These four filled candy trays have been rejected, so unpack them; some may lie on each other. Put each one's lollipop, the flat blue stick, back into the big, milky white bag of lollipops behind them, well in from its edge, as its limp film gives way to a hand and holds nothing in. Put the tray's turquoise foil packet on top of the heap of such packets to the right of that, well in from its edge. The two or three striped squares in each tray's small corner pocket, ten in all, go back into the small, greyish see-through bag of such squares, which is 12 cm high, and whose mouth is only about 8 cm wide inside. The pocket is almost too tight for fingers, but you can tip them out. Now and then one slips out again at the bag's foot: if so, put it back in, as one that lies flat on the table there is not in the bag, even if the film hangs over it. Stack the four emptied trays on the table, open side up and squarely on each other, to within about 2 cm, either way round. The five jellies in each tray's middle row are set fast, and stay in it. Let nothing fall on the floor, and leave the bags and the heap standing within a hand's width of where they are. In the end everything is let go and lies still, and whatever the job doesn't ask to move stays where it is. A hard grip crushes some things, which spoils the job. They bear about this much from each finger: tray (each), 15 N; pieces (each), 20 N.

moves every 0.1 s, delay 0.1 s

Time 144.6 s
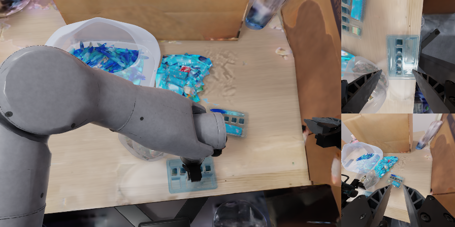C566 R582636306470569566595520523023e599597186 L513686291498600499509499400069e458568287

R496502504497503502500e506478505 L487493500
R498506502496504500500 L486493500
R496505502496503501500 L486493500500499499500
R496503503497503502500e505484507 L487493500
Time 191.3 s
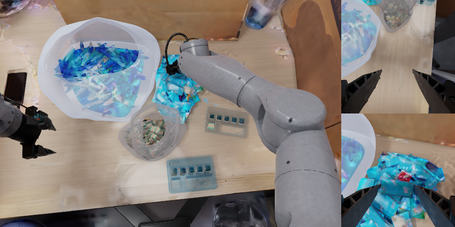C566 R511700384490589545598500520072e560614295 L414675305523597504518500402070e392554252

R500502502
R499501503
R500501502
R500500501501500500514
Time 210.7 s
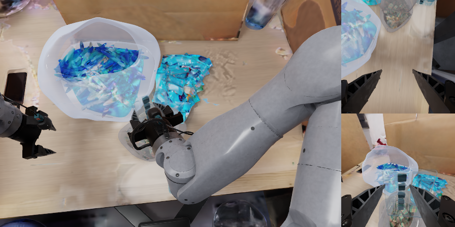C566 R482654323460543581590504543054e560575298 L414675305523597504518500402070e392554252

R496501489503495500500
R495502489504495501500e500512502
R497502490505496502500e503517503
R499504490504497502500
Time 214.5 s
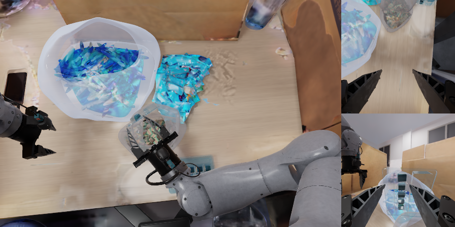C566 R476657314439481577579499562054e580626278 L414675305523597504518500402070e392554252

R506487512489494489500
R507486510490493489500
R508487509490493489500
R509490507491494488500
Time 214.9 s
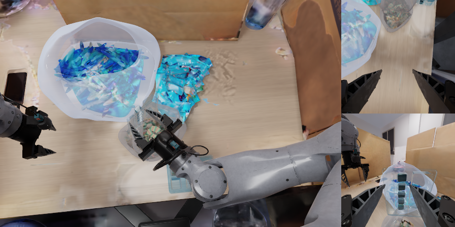C566 R478654317430507571571499570054e590612278 L414675305523597504518500402070e392554252

R510490506492493488500
R511492503492492488500
R513493503493493488500
R513496500493492488500
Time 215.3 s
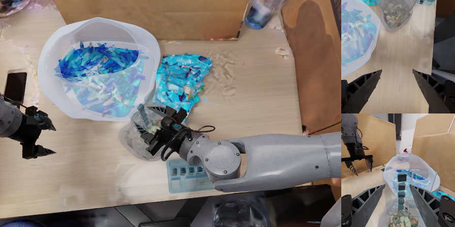C566 R481653317425531559562498579054e599599274 L414675305523597504518500402070e392554252

R514497498494491488500
R514497498495492488500
R513498498495493489500
R509497499497495493500
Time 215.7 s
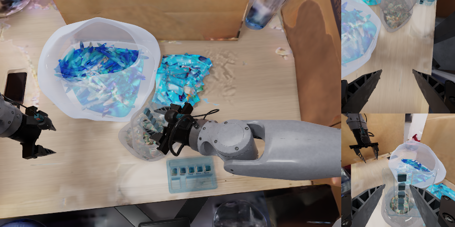C566 R486655314426551544550497587054e604591268 L414675305523597504518500402070e392554252

R509499499497495493500
R511503495496493490500
R509500498497495492500
R508500498497496493500
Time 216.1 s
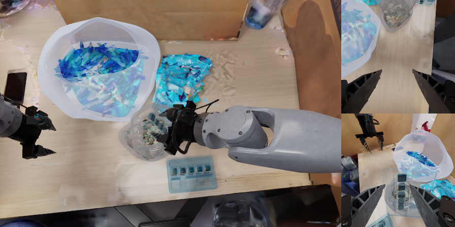C566 R490656311429563533541497591054e605588266 L414675305523597504518500402070e392554252

R509504495497495491500
R510504494497494491500
R505501496499496495500
R505502498500497495500
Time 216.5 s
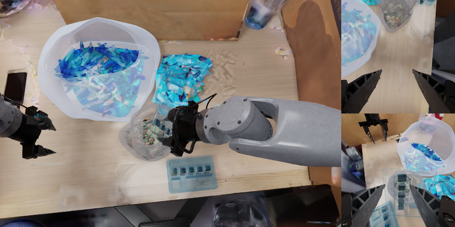C566 R494657308435572524533498594054e605586266 L414675305523597504518500402070e392554252

R507506493498496493500
R507507491497496492500
R507506493498496493500
R506506493499496493500
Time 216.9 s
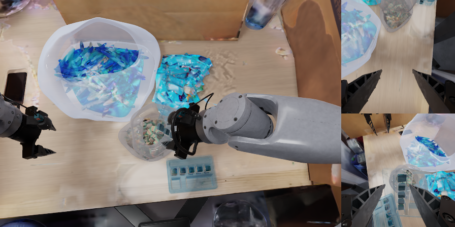C566 R497660305442579519528498596054e604584267 L414675305523597504518500402070e392554252

R507507493499496493500
R507507491499496493500
R508507490498496493500
R504505492499497495500
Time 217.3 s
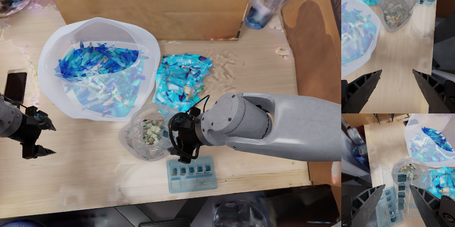C566 R500663302449585514523498597054e603583269 L414675305523597504518500402070e392554252

R504506494500497495500
R506508491499496493500
R507508490499496493500
R506507490499496493500
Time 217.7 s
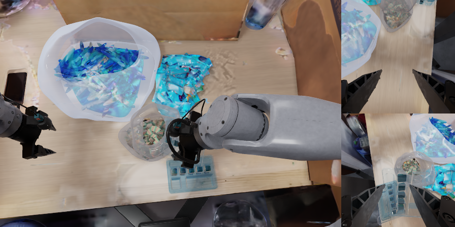C566 R503666298457589510518498598054e601582271 L414675305523597504518500402070e392554252

R505507491499497494500
R505507491499497495500
R506509490499497494500e490487510
R506509490499496493500e486484513
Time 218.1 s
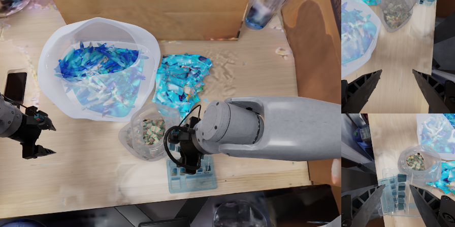C566 R505669294464593507514498599054e599580273 L414675305523597504518500402070e392554252

R506508492500496492500
R505507493500497493500
R504509492500496494500
R505512491499496493500e480485515
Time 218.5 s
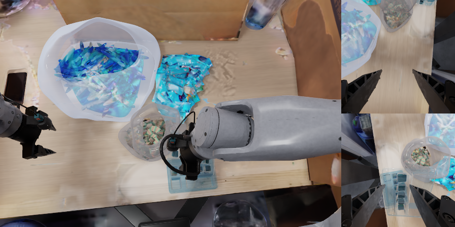C566 R508672291473596505509498600054e594576278 L414675305523597504518500402070e392554252

R505513490499497492500e475481518
R506511495501496491500
R504508495500496493500
R503510494499497494500
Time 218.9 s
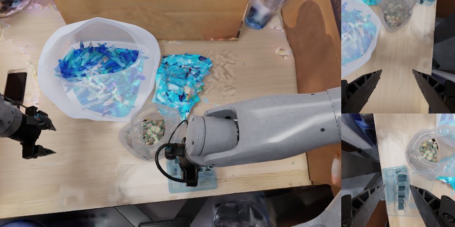C566 R510677287483599502504498600054e586572284 L414675305523597504518500402070e392554252

R502513494500497493500e468485516
R502514494500497492500e461482518
R504512497501495491500
R502510497501496493500
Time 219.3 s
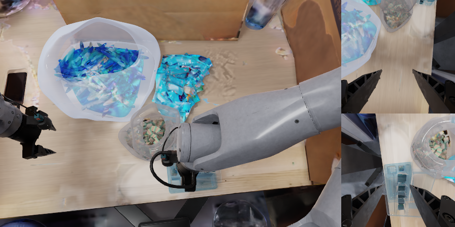C566 R511681285493600501501499600054e576568290 L414675305523597504518500402070e392554252

R501510496500498494500e469491510
R500510496500498495500e466488509
R502509500501497494500
R501508499501498495500
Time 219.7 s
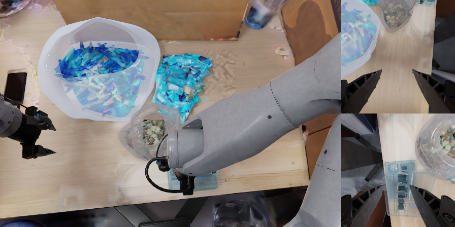C566 R511685283501600501497500600054e565566294 L414675305523597504518500402070e392554252

R500508499501498496500
R500507498500498497500e473492503
R500506498500499497500e471489502
R502505501501498496500
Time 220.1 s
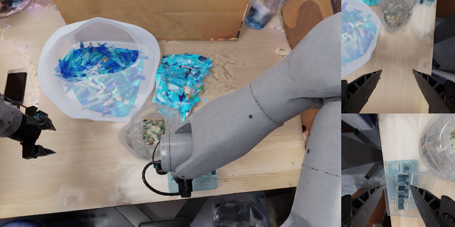C566 R511688282506600500496500600054e557565296 L414675305523597504518500402070e392554252

R500505501501498497500
R501505500500499497500
R500505499e481496500
R499504499500499498500e480494499
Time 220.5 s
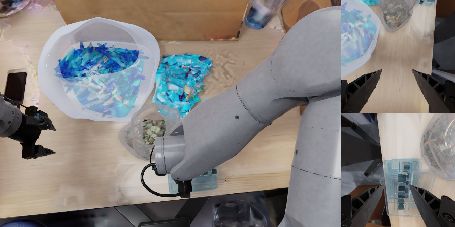C566 R511690282510600501494500600054e551564296 L414675305523597504518500402070e392554252

R501503502501498497500
R501503501
R501503500500500498500
R501504499e485498499
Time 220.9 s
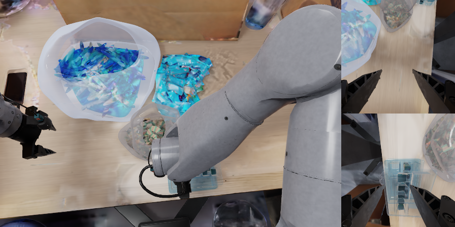C566 R511691282512599501493500600054e546563296 L414675305523597504518500402070e392554252

R499504500501499498500e483497499
R501503501501499497500
R500503501
R499504500500499498500
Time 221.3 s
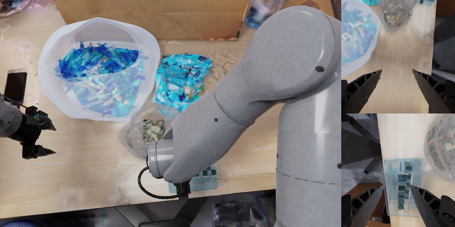C566 R511693281515599501493500600054e542563296 L414675305523597504518500402070e392554252

R500504500e487500499
R499503499
hold
hold
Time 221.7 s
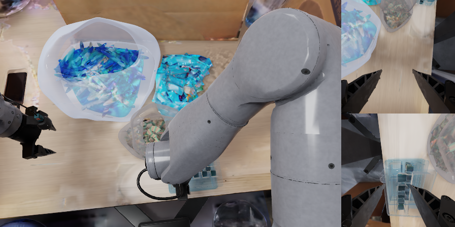C566 R511694281517599501492501600054e539564296 L414675305523597504518500402070e392554252

R500500502
R500500502
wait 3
R499501500
R498501500
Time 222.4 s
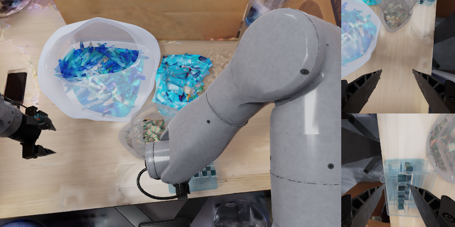C566 R511694281517599501492500600054e538563296 L414675305523597504518500402070e392554252

R497502499
R497502498
R497502497
R498502498e492500499
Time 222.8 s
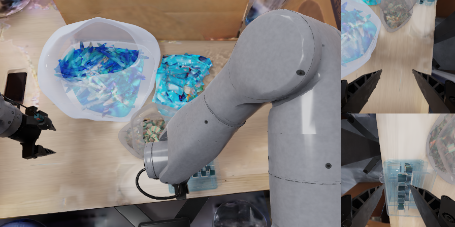C566 R510694281517599501492500600054e537564296 L414675305523597504518500402070e392554252

R497502498500500499500e491499499
R498501499
R497501499
R498502498
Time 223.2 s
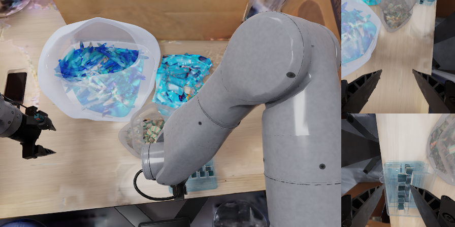C566 R509695281518598502492500600054e535564296 L414675305523597504518500402070e392554252

R497502498500501500500
R497502498
R498502499
R499503499
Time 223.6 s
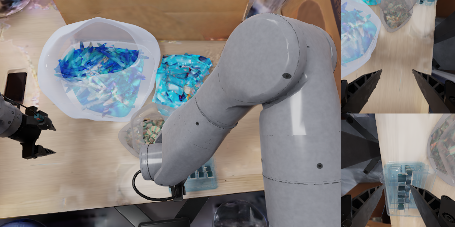C566 R508696281518598502493500600054e534565296 L414675305523597504518500402070e392554252

R499504498
R500504498
R500503499
R500503499
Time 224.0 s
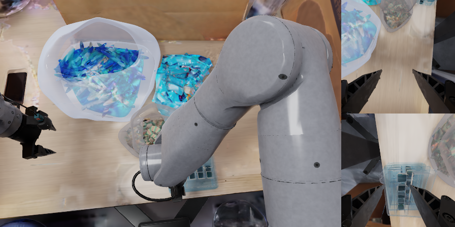C566 R508697280518598502493500600054e534566297 L414675305523597504518500402070e392554252

R500503499
R500500500
hold
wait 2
R500501500500500500517
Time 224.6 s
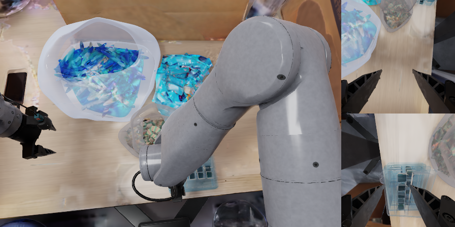C566 R508697280518598501493500600054e533566297 L414675305523597504518500402070e392554252

R500501500500500500517
R500500500500500500510
hold
hold
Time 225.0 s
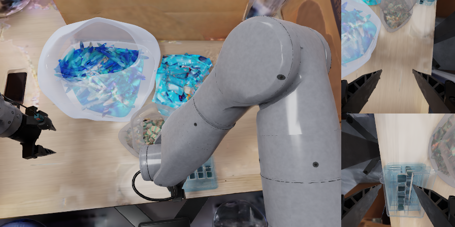C566 R508697281518598502493500600070e534566297 L414675305523597504518500402070e392554252

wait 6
R500494499
R500488499
R505482503
R511479505
R513484507
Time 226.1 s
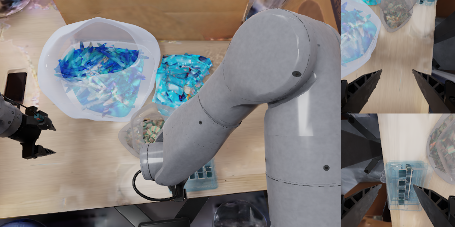C566 R510692280518598501493500600070e536562295 L414675305523597504518500402070e392554252

R514491507
R514495506
R513495505
R511495504e505491495
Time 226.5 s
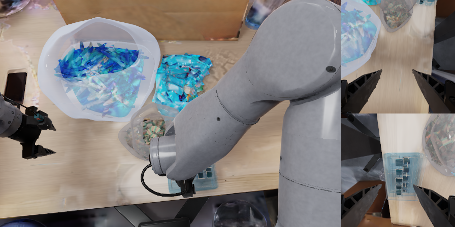C566 R515688283518598502493500600070e542557294 L414675305523597504518500402070e392554252

R511495504e505490495
R513495505
R513495505
R513495505
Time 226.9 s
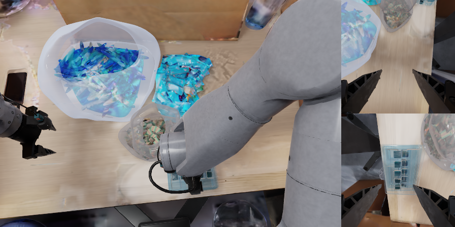C566 R520687284518598502493500600070e545554292 L414675305523597504518500402070e392554252

R511495504
R511495504
R512495505
R513495505
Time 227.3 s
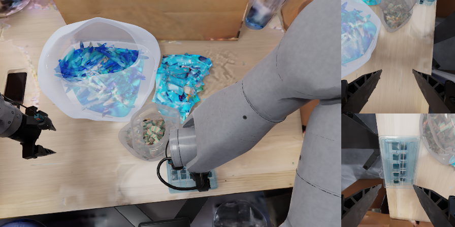C566 R525685286518598502492500600070e548552290 L414675305523597504518500402070e392554252

R513495505
R511495504
R511495504
R511495504
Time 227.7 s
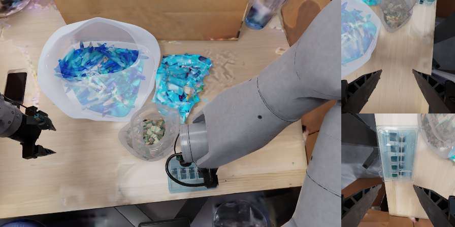C566 R530683288518598502493500600070e552549288 L414675305523597504518500402070e392554252

R511496504
R510496504
R509496503e511497496
R508496503e511498496
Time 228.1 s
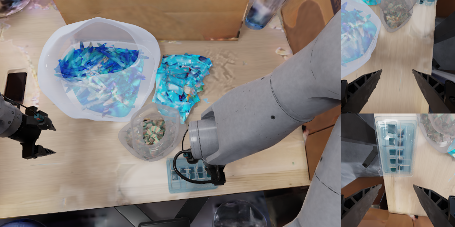C566 R534682289518598502493500600070e555547286 L414675305523597504518500402070e392554252

R505498502
R505498502
R505498502
R505497502
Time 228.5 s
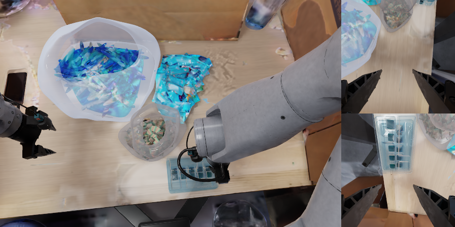C566 R537681290518598502493500600070e558546285 L414675305523597504518500402070e392554252

R505497502
R505498502
R504498501
R504498501
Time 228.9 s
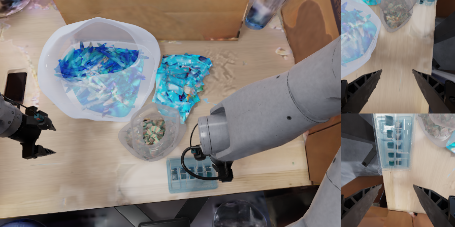C566 R539680291518598502493500600070e559545284 L414675305523597504518500402070e392554252

R503498501
R503499501
R503499501
R502499500
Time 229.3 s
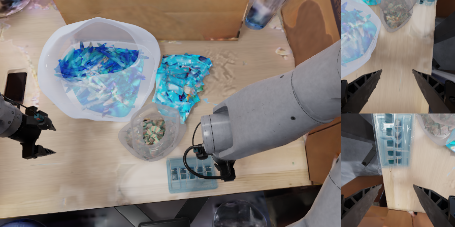C566 R540679291518598502493500600070e560545283 L414675305523597504518500402070e392554252

R502499501
R503498501
R503498501
R503498501
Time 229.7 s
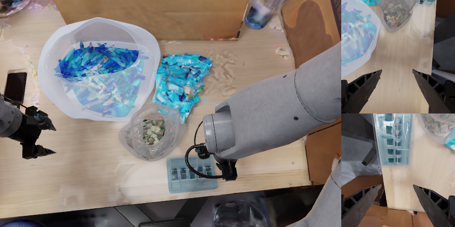C566 R541679291518598502493500600070e560544283 L414675305523597504518500402070e392554252

R503499500
R503499501
R503499501
R502499501
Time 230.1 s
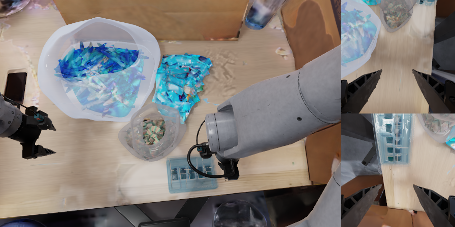C566 R542679292518598502493500600070e561544282 L414675305523597504518500402070e392554252

hold
hold
hold
hold
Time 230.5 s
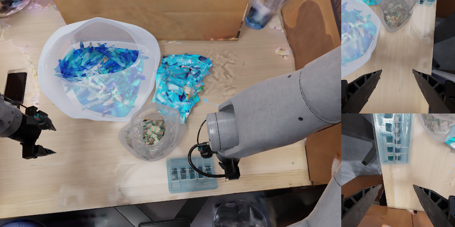C566 R542679292518598502493500600070e561544282 L414675305523597504518500402070e392554252

hold
hold
hold
hold
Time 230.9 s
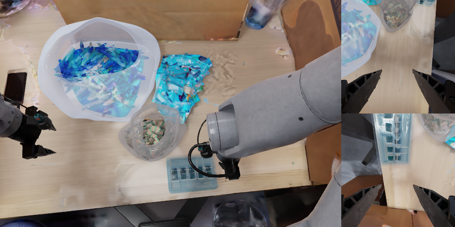C566 R542679292518598502493500600070e561544282 L414675305523597504518500402070e392554252

hold
hold
hold
hold
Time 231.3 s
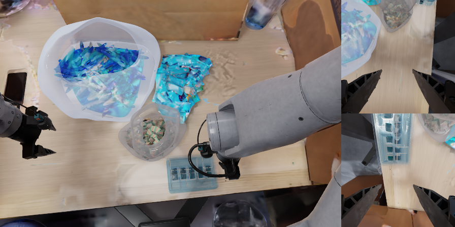C566 R542679292518598502493500600070e561544282 L414675305523597504518500402070e392554252

done
